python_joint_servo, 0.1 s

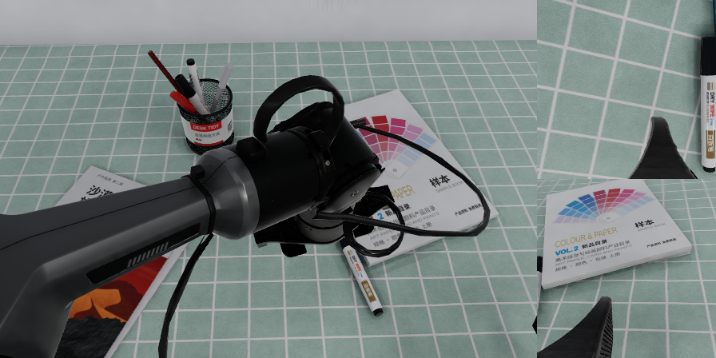R joints 5 1 1 9 21 -2, 161 -290 133, 92 11 -37, 8 -99 -10, 100. L joints -58 105 -89 16 60 -72, 287 -34 117, 28 -11 -95, 19 -97 17, 48. Camera 17 39 569, 61 -2 -79, -4 -100 0
right.servo_j([0.090, 0.013, 0.023, 0.161, 0.359, -0.035])
right.gripper.move(0.100)
left.servo_j([-1.015, 1.837, -1.549, 0.272, 1.045, -1.265])
left.gripper.move(0.048)

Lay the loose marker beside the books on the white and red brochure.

left.servo_j([-1.129, 2.068, -1.756, 0.320, 1.147, -1.427])
left.gripper.move(0.042)
